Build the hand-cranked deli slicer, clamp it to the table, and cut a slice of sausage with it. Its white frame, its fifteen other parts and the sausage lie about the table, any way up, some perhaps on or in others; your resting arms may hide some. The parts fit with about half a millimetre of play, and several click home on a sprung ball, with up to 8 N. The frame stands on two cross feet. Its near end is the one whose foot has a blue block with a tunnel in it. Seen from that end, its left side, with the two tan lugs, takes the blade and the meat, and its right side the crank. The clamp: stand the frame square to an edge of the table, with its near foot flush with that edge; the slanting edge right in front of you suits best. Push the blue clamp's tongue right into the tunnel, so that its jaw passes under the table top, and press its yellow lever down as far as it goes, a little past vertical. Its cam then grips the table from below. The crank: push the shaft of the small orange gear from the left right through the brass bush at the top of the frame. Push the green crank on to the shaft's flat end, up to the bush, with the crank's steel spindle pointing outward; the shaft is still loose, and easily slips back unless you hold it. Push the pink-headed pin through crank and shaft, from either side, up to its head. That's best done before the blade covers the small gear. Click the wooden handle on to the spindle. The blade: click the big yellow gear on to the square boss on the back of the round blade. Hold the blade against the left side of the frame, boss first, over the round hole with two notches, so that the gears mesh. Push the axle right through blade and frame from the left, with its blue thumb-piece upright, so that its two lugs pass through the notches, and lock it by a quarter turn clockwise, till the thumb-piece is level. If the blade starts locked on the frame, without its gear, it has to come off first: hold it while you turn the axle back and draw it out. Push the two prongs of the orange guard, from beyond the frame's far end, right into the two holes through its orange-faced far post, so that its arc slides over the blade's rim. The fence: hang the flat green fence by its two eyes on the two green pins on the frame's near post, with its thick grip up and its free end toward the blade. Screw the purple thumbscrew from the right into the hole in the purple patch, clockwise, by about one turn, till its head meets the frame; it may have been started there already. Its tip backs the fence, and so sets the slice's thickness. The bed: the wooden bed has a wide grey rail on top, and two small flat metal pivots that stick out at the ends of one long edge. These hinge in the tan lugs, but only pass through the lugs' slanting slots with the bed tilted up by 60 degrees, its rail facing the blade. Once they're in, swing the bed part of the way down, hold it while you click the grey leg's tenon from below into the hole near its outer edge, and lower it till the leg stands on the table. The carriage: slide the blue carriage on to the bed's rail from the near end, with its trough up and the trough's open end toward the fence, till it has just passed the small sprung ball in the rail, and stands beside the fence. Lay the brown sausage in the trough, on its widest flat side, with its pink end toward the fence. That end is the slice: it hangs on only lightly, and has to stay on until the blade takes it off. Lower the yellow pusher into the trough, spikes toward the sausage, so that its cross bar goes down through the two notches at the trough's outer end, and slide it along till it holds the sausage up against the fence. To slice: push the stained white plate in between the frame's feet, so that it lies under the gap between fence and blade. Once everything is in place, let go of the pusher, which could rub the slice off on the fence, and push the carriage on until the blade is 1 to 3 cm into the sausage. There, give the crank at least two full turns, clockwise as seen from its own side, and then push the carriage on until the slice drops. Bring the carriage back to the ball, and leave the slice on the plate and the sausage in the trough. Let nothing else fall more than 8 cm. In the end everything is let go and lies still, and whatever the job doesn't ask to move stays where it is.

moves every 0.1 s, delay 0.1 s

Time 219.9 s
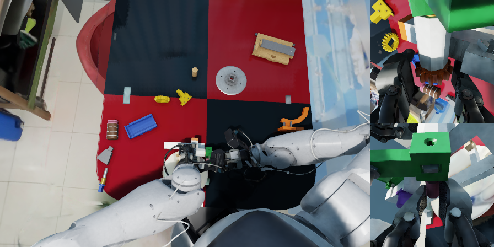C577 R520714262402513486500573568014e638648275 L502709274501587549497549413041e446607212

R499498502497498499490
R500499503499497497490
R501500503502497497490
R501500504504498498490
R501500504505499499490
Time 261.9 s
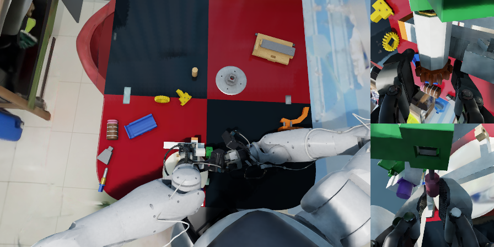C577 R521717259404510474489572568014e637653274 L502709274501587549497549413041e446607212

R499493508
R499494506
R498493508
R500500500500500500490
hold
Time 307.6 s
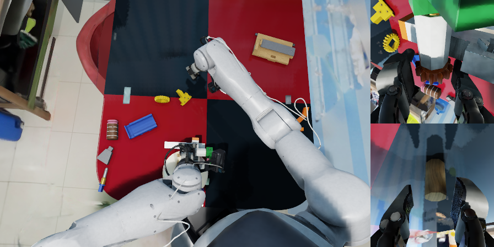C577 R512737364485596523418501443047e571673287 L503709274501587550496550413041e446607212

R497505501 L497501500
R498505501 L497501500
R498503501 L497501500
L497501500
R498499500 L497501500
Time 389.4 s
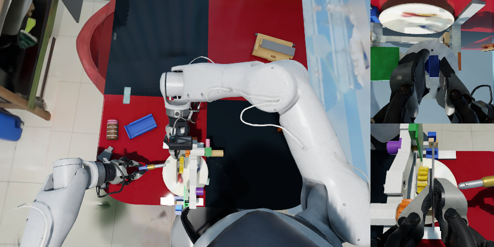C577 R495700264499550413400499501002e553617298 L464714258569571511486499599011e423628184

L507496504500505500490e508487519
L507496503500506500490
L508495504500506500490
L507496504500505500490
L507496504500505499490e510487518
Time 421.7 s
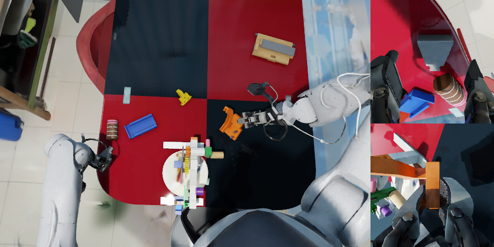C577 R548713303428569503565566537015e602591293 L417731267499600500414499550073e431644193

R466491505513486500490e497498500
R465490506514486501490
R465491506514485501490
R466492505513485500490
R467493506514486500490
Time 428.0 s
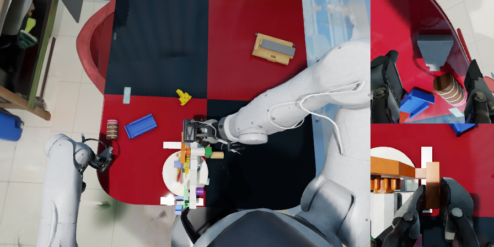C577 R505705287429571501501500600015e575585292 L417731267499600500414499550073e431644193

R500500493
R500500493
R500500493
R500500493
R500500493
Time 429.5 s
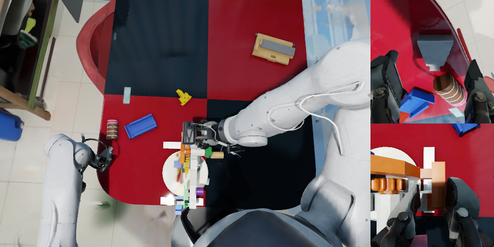C577 R504705286430571501501499600030e575585292 L417731267499600500414499550073e432645193

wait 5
L499511501501501500500
L498520501
L499523498
L499518499
L499512500
L500510499
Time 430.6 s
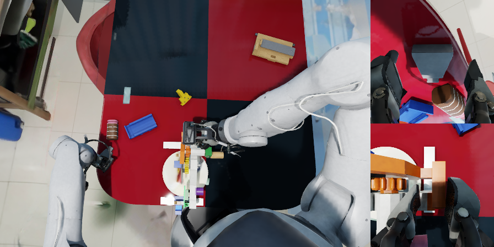C577 R504705286430571501501500600030e575585292 L416739268499600501414499551073e434648195

L500509499
L500509499
L500509499
L500509499
L500509499
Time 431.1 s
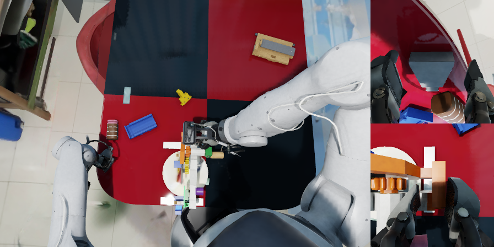C577 R505705286430571501501500600030e575585292 L416743268499600501414499551073e436649197

L500507499
L500504499
L500502499
hold
hold
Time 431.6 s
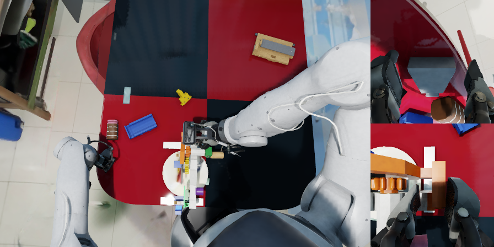C577 R505705286430571501501500600030e575585292 L416745268499600501414499551073e437650198

L500501499500501500460
L500501499500501500460
L500501499500500500460
L500500499500500500460
L500500499500500500460
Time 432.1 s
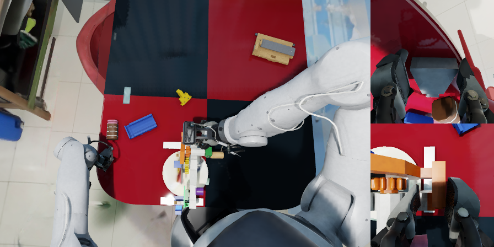C577 R505705286430571501501500600030e575585292 L416745268499600501414499552054e437650197

L500501499500500500460
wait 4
R518485503500502500500 L503480497501502498490
R535471506500504500500 L506459496502504496490
R532478520502510501500 L510464498505507494490
R522493534504516502500 L518482496506511492490
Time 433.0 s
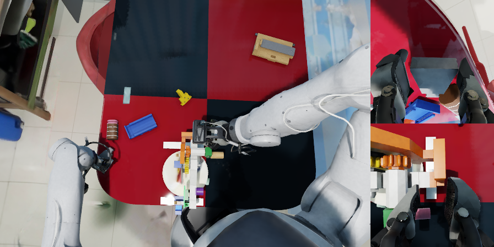C577 R515699288430572505507500600030e583580289 L419735266504600504418501557054e431647191

R514500527503513502500e519506504 L516495494503509493490
R514502525502513502505e519508505 L515497494504508492490
R516503531502516502505 L519497493505510490490
R513503525502512501500 L513499493504508493490
R513504526502512501500 L515498494504508493490
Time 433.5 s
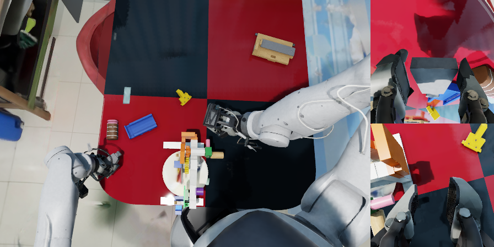C577 R523701300433570523531498595034e592582290 L428734262520598509429508570054e427646183

R517505532502516502500 L520497493505511491490
R515504527502513501500 L515498494504508493490
R515504526502512501505 L514498494504508493490
R517505532503515501505e519514505 L519497493505511491490e491463508
R515505526503513501500e517513504 L508498490502509496490
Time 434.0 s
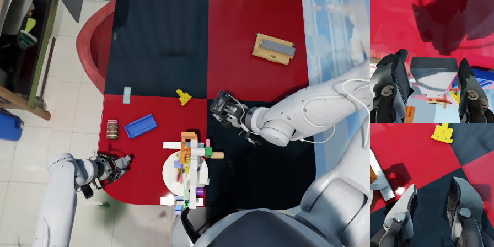C577 R530703312438568539550496586037e597586291 L438733260536592513442511581054e425644180

R514504525502513502500 L507499490502509496490
R518505531502515501500 L517498492504511492490
R515504526502512501500 L511499492503509495490
R514503526502512501505 L512499492503509495490
R518504531503516501505 L519497492505511492490
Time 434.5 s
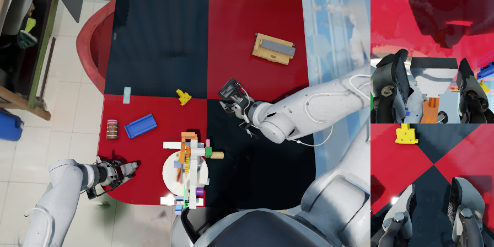C577 R539706324449567554570496571041e604593294 L445732255550586512460511591054e424633185

R514502527503512501500 L514498493503508494490
R514504525502512502500 L514499493503508493490e503497508
R518504531503516501500 L519499492504511491490e504498510
R514504525502512501500 L512500493503509494490
R513503525502512502505e514517501 L513499494504508494490
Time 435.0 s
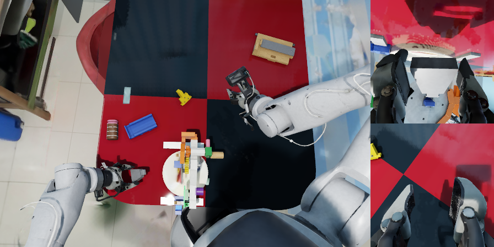C577 R547709336463564567585495552043e610600295 L454732251563577507478509597054e425632187

R518504532503516501505e515521501 L518499492505510492490e506499512
R514503526502513501500 L515500494503508493490e507497515
R514503525502512501500 L511500493502509495490
R519504531503515501500 L515498493505511493490
R516503526502512501500 L515499494504508493490
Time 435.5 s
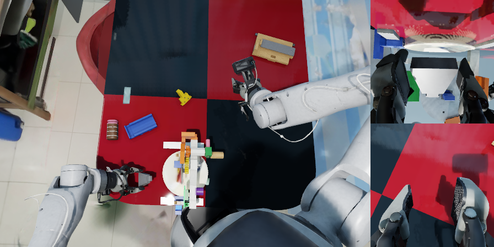C577 R556712349479562576595495530048e614608296 L463731247574567501496502600054e428633192

R516504525502513501506 L506501497501503497490
R520504530503516501506 Le504496507
R516504525502512501500 L499500502e504494508
R516504525502512500500 L498499502
R520504530503516500500e487508508 L499499502
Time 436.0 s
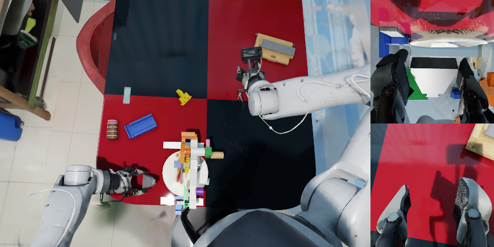C577 R564714360496560580600497508053e614614298 L464732246576565500499502600054e429633194

R515503525503512500500 L500498502
R513503524502510500505 L500498502
R515503525502512500505 L499499502e503495506
R514501526503512500500 L499499502e504494507
R507500516502507500500 L498499501
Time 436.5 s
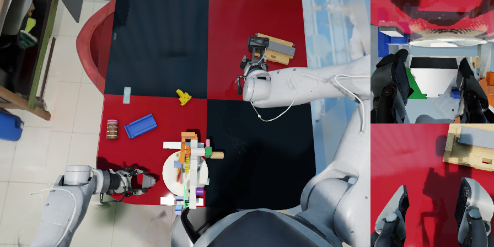C577 R572717371513559580599498485058e609618301 L465731246576565500499502600054e429633195

R507499513502505500500 L499498502
R508500513501506500500 L500499503
R508499514502506500500 L500499502
R505498513502505500500 L500499502
R505499510501504500500e489499503 L499499502
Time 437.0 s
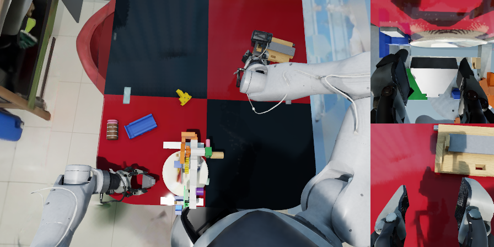C577 R575718376520558579597499476058e605620302 L464731246576565500499502600054e430632196

R503498509501503500500e490498503 L499499502e503495506
R504497509502503499500 L500499502e504494507
R504497509502503500500
R503499508501503500500 L499498501
R503498508501503500500 L500498502
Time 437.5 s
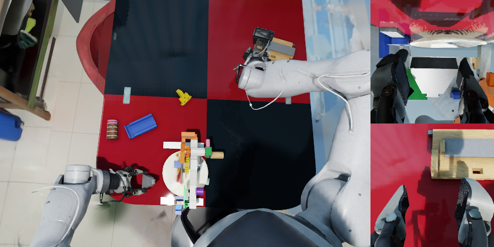C577 R577719379524557578596500471058e603620303 L464731246576565500499502600054e431631197

R501497506 L500499502
R500497503 L500499502
R500498503 L500499502
R500498503 L500499502
R500497503 L500499502
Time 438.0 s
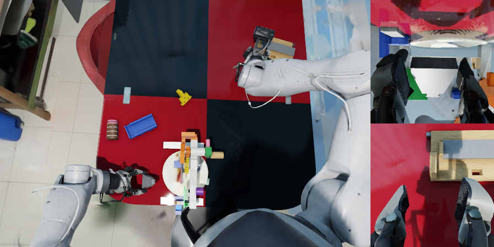C577 R577719380525557578595500470058e602621303 L464731246576565500499502600054e431631198

R500497503 L499499502
R500497503
R499497503
R499497503
R500497503
R500497503
R500497503
R500497503
R500497503
R500497503
R500497502
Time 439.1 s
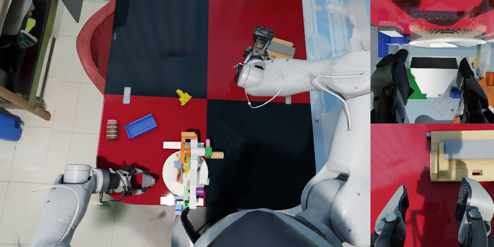C577 R577719380525557578595500470058e602621303 L464731246576565500499502600054e431631198

R500498501
hold
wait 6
R503513507500500500481
R505527513500500500481
R506528510499500498488
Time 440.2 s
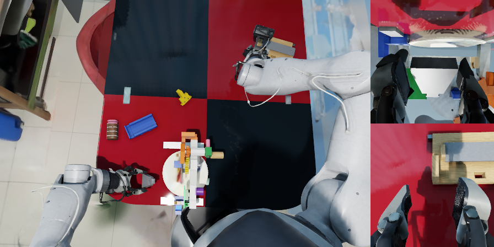C577 R578723383525557579595501469041e599623304 L464731246576565500499502600054e431631198

R505524509499500498493
R504520511500500500495
R505518509
R504515507
R502509504
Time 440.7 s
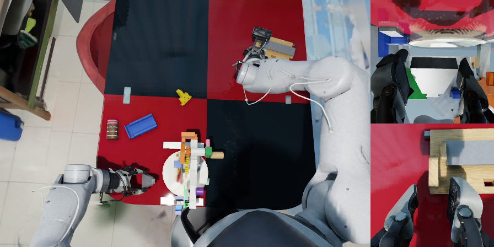C577 R580732388526557578595500469035e593630305 L464731246576565500499502600054e431631198

R502507504
R502507505
R503506505
R502505504
R502505504
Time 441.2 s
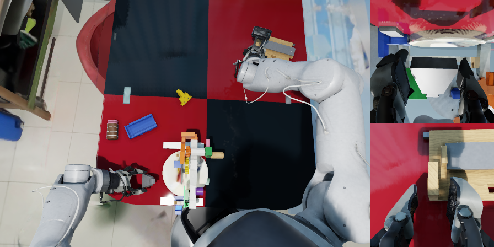C577 R581734391526557578595500469035e591633305 L464731246576565500499502600054e431631198

R501505504
R502505504
R501504503
R501503501
R500502500
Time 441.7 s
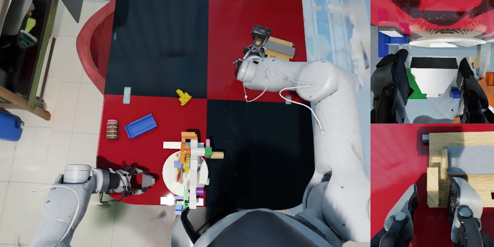C577 R581735392526557578595500469035e590634305 L464731246576565500499502600054e431631198

R500502499
hold
R500501499499500499465
R500501499499500499465
R500500500500500500479
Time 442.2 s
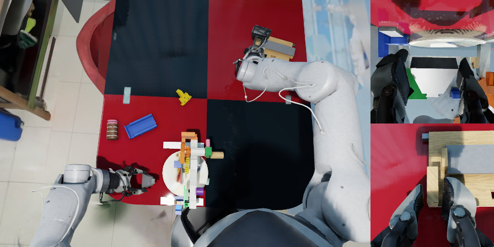C577 R581736392526557578595499469013e590633305 L464731246576565500499502600054e431631198

R500500500500500500488
R500500500500500500488
R500500500500500500488
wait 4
R500478500
R500455500
R501462505
R501485504
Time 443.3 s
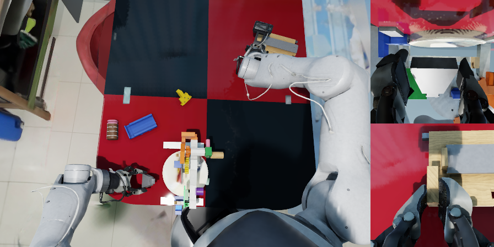C577 R581725392526557578595499469013e593628305 L464731246576565500499502600054e431631198

R503499500
R503500500
R502499500
hold
R502499500
R502499501
R502499501
R502499501
R502499501
R502499501
R502499501
R502499501
hold
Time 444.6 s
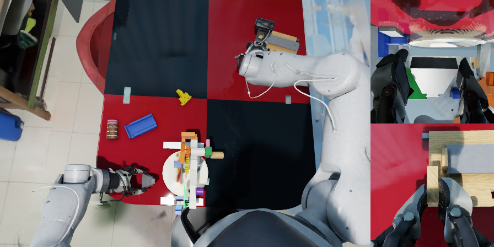C577 R581725392526557578595499469013e596625305 L464731246576565500499502600054e431631198

hold
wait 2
R496489487500492500490
R493479474499484500490
R493476466497482501490
R493475466496483501490
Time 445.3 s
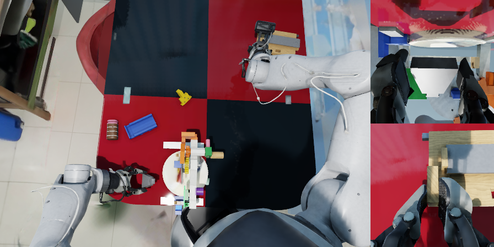C577 R579718384512558581599497488013e605618301 L464731246576565500499502600054e431631198

R491473467497483500490
R490472468497483501490
R490472468497482501490e529470474
R490470468498482501490e517463475
R490470468498483501490
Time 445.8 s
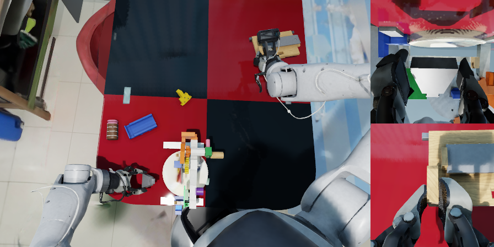C577 R575706367486563576598497521013e619602290 L464731246576565500499502600054e431631198

R492469469499482499490
R493469470499481498490
R494471469498482498490
R494471469498482498490
R494471469498482498490
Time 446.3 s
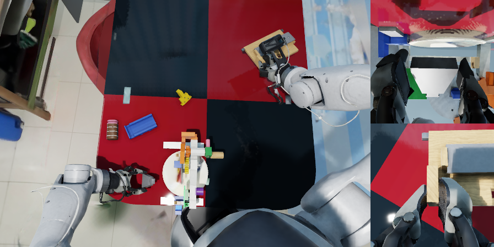C577 R570693350461566564585498553013e616582279 L464731246576565500499502600054e431631198

R495471469499482498490
R495472469499482498490
R495473469498483498490
R495472470498483499490
R494472470499482499490
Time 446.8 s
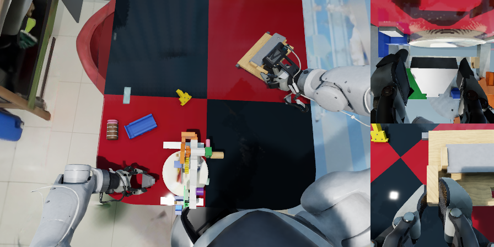C577 R566681335445569547565499576013e612569266 L464731246576565500499502600054e431631198

R495472470499483498490
R497482483499491499490
R500493497
hold
hold
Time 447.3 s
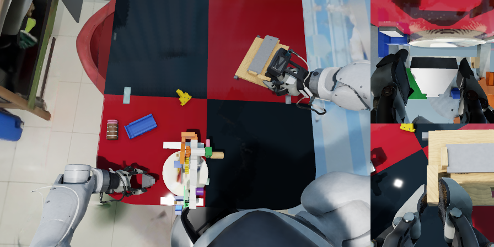C577 R564673326438571535549500587013e611564256 L464731246576565500499502600054e431631198

hold
Re500500500
R498499500501498500490e500500500
R496499501503496499490e501501501
R494499501504495499490e502502502
R491499501505493499490e502502503
R489498501506491499490e503503504
R487498501507489498490e503503505
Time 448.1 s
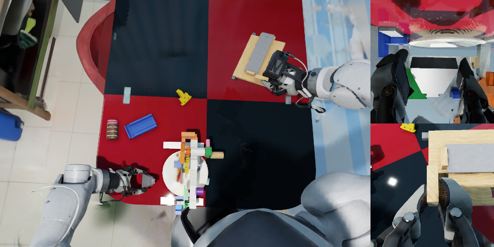C577 R561672326436569534540492591013e612565257 L464731246576565500499502600054e431631198

R485498500507487498490e503504506
R483497500508486498490e503504506
R482497500510485499490e504505507
R480496498511483499490e504505507
R478495496511482499490e504505507
